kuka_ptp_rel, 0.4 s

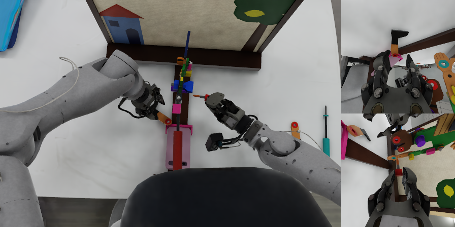R joints -56 -39 12 -87 -112 27 -15, 397 -86 127, 60 79 -13, 35 -11 93, 19. L joints 17 -64 11 -68 -98 54 -8, 381 77 67, -21 -39 -89, 83 -56 5, 39. Camera 193 31 1072, 17 0 -99, 1 -100 0

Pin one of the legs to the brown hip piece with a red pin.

R: GRIP(0.0)
L: PTP_REL {A1 -2.93, A2 -2.98, A3 5.82, A4 0.28, A5 -1.21, A6 -0.87, A7 1.15}
L: GRIP(40.0)
